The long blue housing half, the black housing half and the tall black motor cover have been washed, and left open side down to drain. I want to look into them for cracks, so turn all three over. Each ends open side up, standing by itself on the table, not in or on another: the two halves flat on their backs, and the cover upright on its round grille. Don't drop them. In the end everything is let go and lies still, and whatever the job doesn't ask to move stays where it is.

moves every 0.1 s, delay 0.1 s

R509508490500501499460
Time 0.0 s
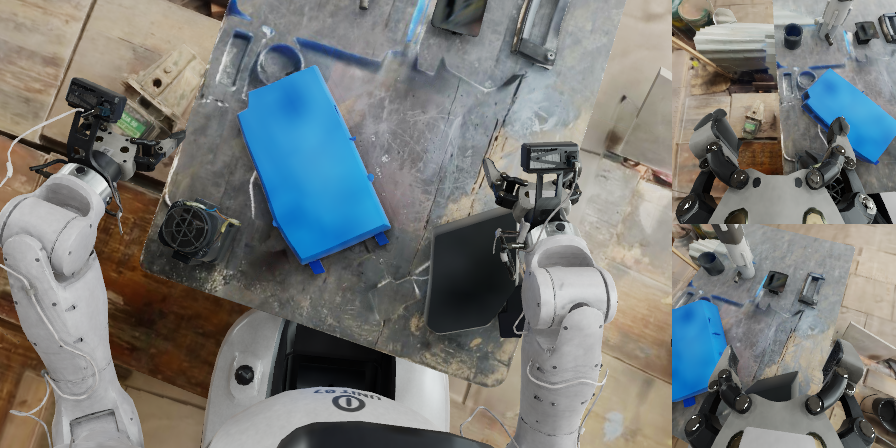C587 R571736291497556583600501503121e573736166 L429736308532557576593498462120e414729187

R517515481501501498460
R522521475500501498460
R515515482499501499465
R517514483500502499477
R521514482501501498490
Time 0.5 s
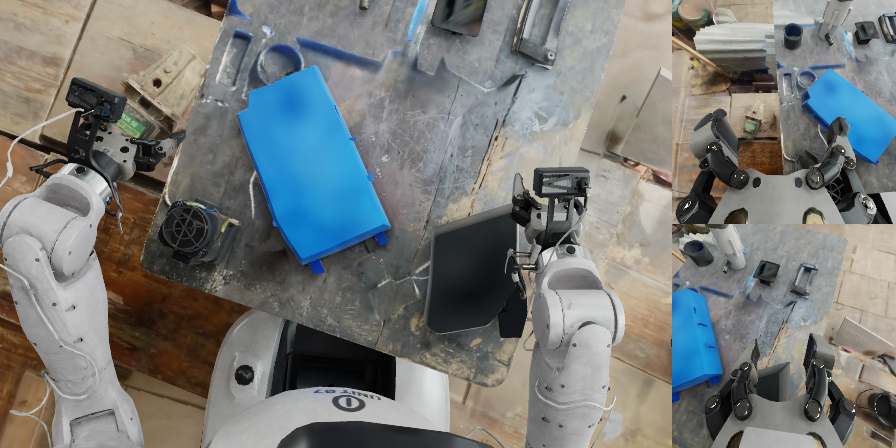C587 R579743283500555584600499501060e574733156 L429736308532557576593498462120e414729187

R526520477500502498500
R518513485
R519513485499502498500
R524512484501501497500
R530517480500502497500
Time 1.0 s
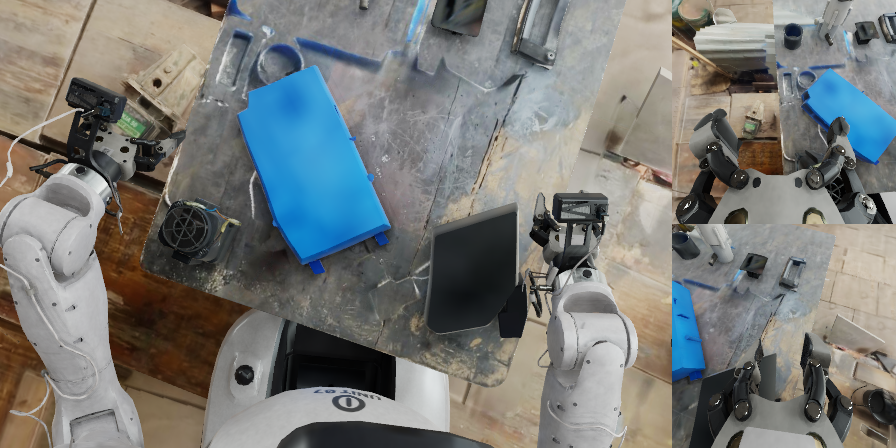C587 R588748276503553585600496498055e574730146 L429736308532557576593498462120e414729187

R521513486
R518511484500502498500
R521510479502502497500
R526515473500503497500
R518514468500503497500
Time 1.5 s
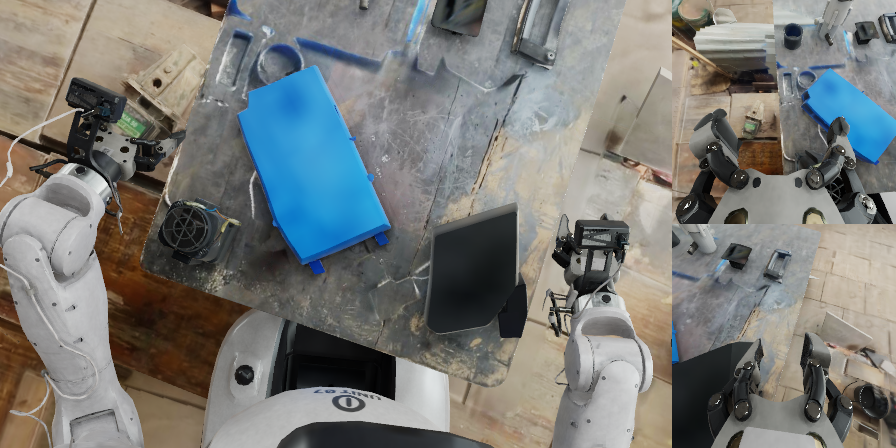C587 R600754266509551586599491495055e573725136 L429736308532557576593498462120e414729187

R509512465501503497500
R503512465500503497500
R495509466500503497500
R488506466501502498500
R483507465500502499500
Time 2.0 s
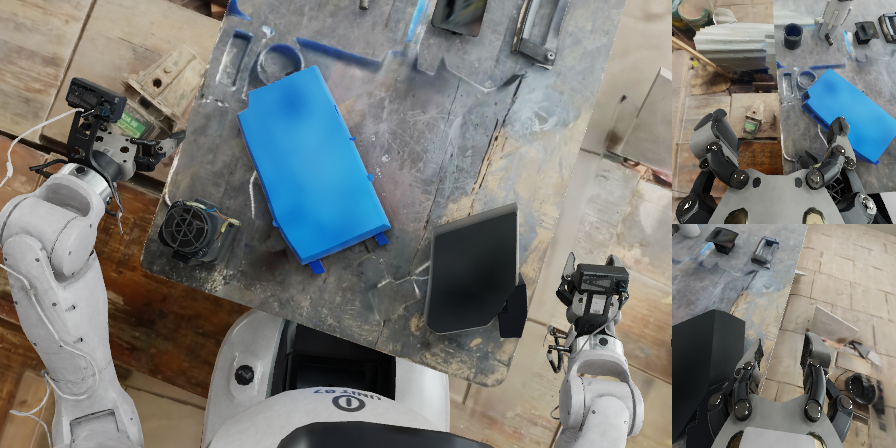C587 R603759250516548586598486490055e566716123 L429736308532557576593498462120e414729187

R489506477
R486504479500501500500
R482502475501501498500
R476507468
R484505478
